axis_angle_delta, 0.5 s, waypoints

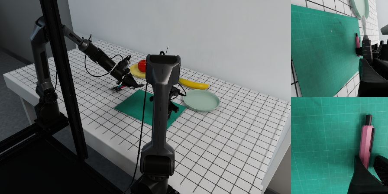R 327 -101 19, 12 0 -99, 1 -100 1, 27. L 326 77 112, 32 -76 -56, -13 -62 77, 13. Camera -351 -530 668, 64 51 -56, 63 -78 1

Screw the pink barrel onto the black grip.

right position: 0.4 0.3 0.0; rotation: 0.17 -0.91 0.38 0.9; gripper: 2.8
left position: 0.0 0.0 0.0; rotation: -0.29 0.67 0.69 0.1; gripper: 0.0
